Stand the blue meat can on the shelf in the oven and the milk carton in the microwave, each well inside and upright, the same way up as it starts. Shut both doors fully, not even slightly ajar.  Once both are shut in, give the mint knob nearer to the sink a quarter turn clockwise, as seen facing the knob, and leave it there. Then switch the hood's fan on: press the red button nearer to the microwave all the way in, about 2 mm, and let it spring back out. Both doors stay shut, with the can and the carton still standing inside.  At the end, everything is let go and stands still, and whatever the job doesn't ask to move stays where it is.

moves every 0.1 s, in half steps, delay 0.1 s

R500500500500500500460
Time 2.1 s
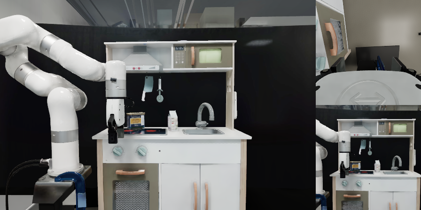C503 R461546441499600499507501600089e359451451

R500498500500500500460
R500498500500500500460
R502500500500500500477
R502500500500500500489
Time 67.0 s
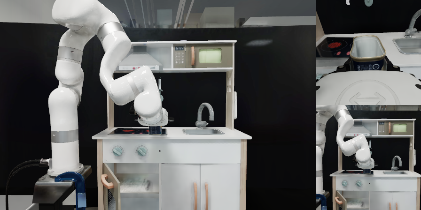C503 R497529459506531595400497507055e433433440

R501500496
hold
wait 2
R500508498498498501490e510504500
R500530494493492502490e528510503
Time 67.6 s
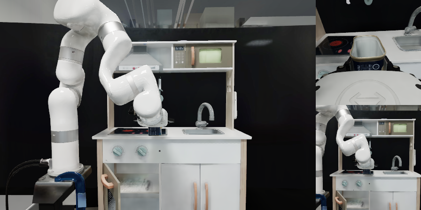C503 R497529457505532595400496507055e436434440

R499558489488484505490e553520503
R497584487484478506490e574534502
R493604486484472508490e587546499
R487620486487468509490e596562489
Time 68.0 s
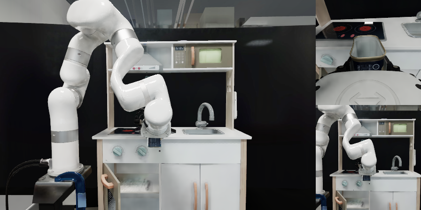C503 R496543454492540591400493494055e447439440

R481630493494464509490e600578479
R473632501502462509490e596590472
R470628511509464504490e583598463
R470622521516470502490e570602458
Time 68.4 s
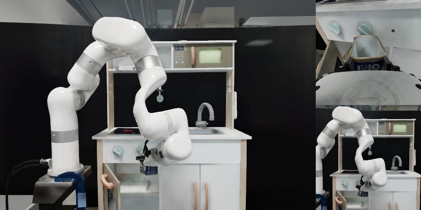C503 R490574453463541583407488465055e468458434

R469608532521474499490e556602456
R472592536523480498490e541594459
R481572536521486497490e528580464
R488552530516490496490e515560473
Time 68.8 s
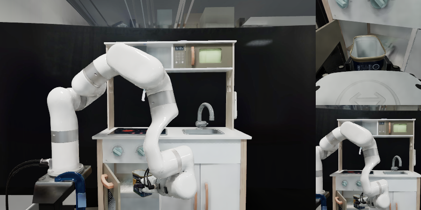C503 R484594459451529582414496449055e478476426

R497528522511496497490e508534485
R500510510e503514495
hold
hold
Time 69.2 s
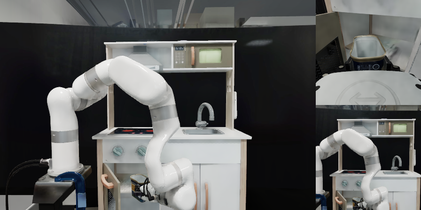C503 R483597462449526582415500448055e480482424

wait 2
R494498509
R487498519
R483498527
R484500525
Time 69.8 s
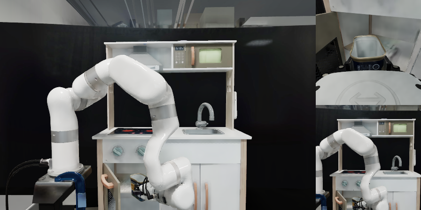C503 R482597464450526582415500448055e479481424

R482500522
R482498524
R481498526
R484498523
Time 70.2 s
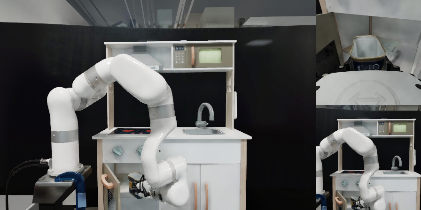C503 R478597470450526582415500448055e479479426

R484498523
R484498525
R481498526
R484500523
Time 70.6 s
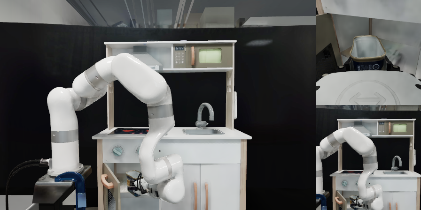C503 R475597475450526582415500448055e479478428

R484500523
R482498524
R482498524
R484498523
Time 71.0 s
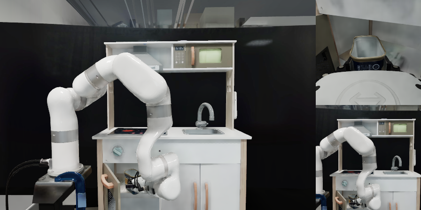C503 R473597479450526582415500448055e479477430

R484498523
R482498524
R482498524
R482498522
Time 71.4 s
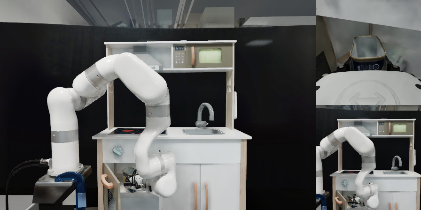C503 R469597484450526583415500448055e479476432

R484500523
R484500525
R482498524
R482498522
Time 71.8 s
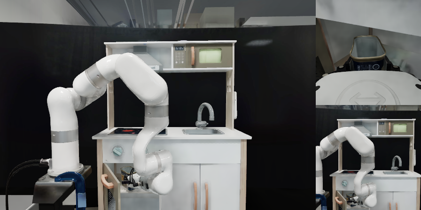C503 R467597489450526583415500448055e480476434

R482498522
R482498524
R482498524
R484498523
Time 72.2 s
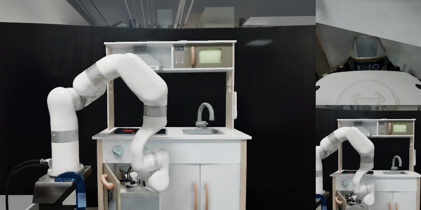C503 R464597494450526583415500448055e480475435

R484500523
R482500522
R482498524
R482498522
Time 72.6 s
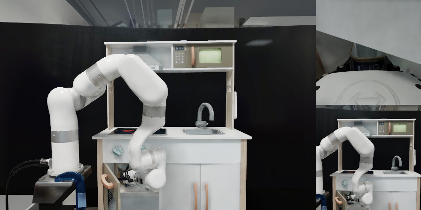C503 R461597499450526583415500448055e480475437

R485502521
R485508521
R486506515
R490508508
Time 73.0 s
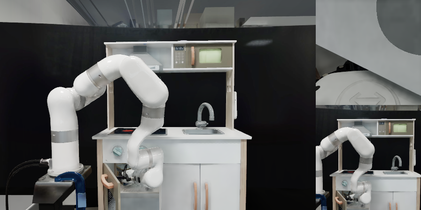C503 R458598503450526582415500448055e480476439

R495512503
R498514501
R500514502
R500508500
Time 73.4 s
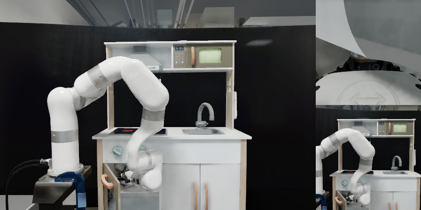C503 R458601503450526582415500448055e481478439

hold
R500500500500500500524
R500500500500500500524
R500500500500500500518
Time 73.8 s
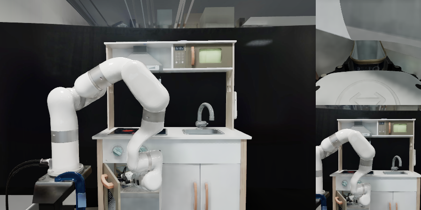C503 R458601503450526582415500448073e481479439

R500500500500500500505
hold
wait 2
R505500489
R511498480
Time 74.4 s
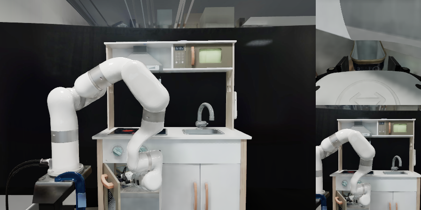C503 R457601503449525582415500447077e481479439

R516498475
R512498484
R512500484
R513498481
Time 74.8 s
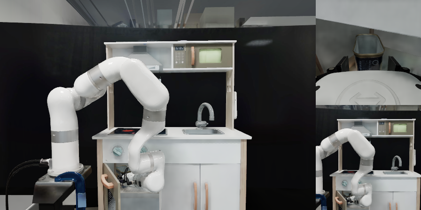C503 R460600499449525582415500447077e481478437

R516498475
R512498484
R512500486
R511498482
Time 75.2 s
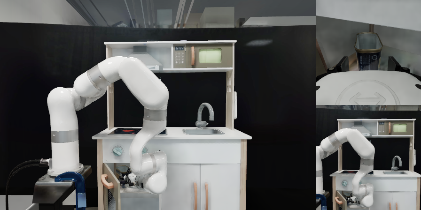C503 R462600496449525582415500448077e481478436

R514498479
R513498483
R513494483498500500460
R513488481498500500460
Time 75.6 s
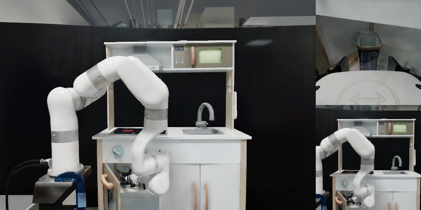C503 R464599492449526582415500448072e480478435

R515484479500500498462
R514486479500500500481
R514486479500500500492
R514486479
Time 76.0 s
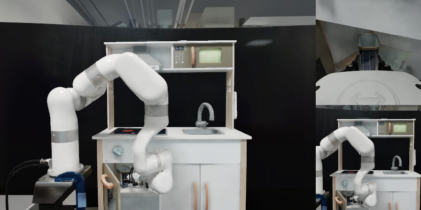C503 R467596487449525582415500447029e479475434

R512490484
R506496493
hold
hold
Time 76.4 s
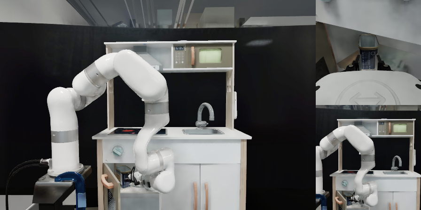C503 R469595485449526582415500447028e478473432

hold
R514498477497504497500e494492490
R545492410493516488500e482474467
R574480325487530476500e462456437
R576464251479540470500e440440419
R548442215473544469500e421430419
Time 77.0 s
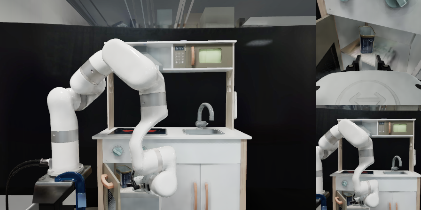C503 R479591459465536587409508460028e472467424

R503424212470546470500e410430430
R465418244473544475500e410438447
R446426303478536482500e424452465
R456452386484522488500e452470484
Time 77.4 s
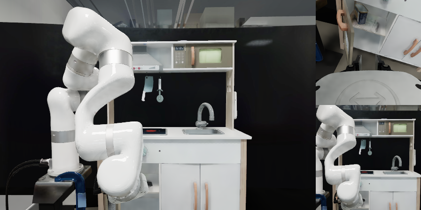C503 R475574399505558582403523489028e455454410

R483480459493508494500e482488498
R497496497
hold
hold
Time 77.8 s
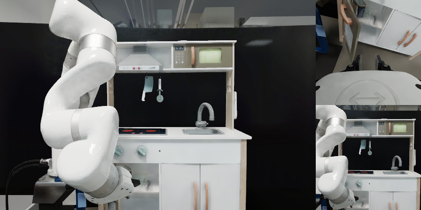C503 R473572394509560580404526492028e451451408

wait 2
R490508516504502501500e500502498
R464522553513504499500e497502495
R436534601521506499500e494502490
R416534638525508500500e492502490
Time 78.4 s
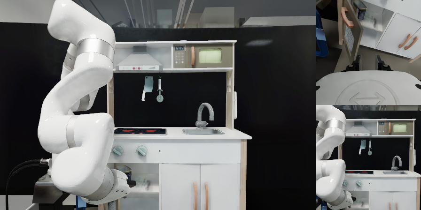C503 R466576404512554583404528496028e450452407

R415520650527510499500e492500492
R427506634525510500500e492502490
R451500589516506502500e496502493
R480498538508502502500e499500498
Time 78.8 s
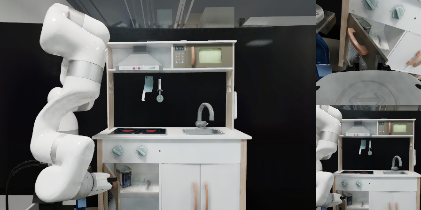C503 R452578429517540590404528506028e449452406

R498500508
hold
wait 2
R502512500
R502524500
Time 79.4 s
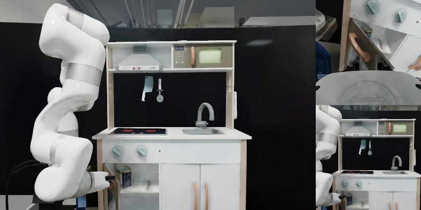C503 R452579430518540590404528506028e449453405

R501528502
R503524503
R513514507
R522508510500498498500
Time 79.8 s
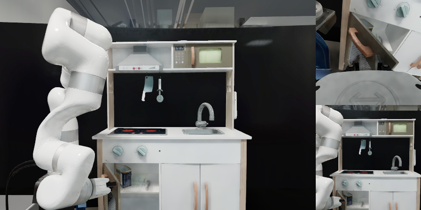C503 R453584431518539590404528507028e452456403

R524504510
R522504510501498496500
R522504510501496494500
R524504510503496495500
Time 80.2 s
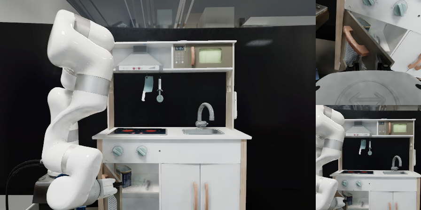C503 R458585433517538591405531505028e453458403

R526502511504496493500
R524502510501496494500
R524502512501496494500
R523504514504494493500
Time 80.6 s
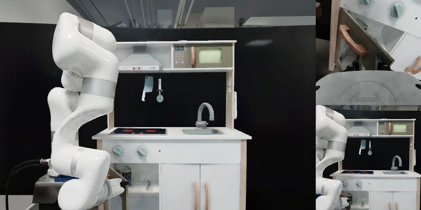C503 R463585435517536592406534503028e455459403

R523504514504494493500
R524504512503496495500
R523502514503496495500
R523502516502496492500
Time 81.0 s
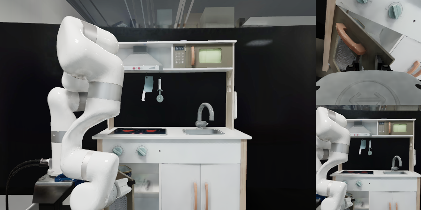C503 R468586438515533593408539501028e457461403

R523502516502496492500
R521504515503496495500
R520504517503496495500
R520504517504496493500
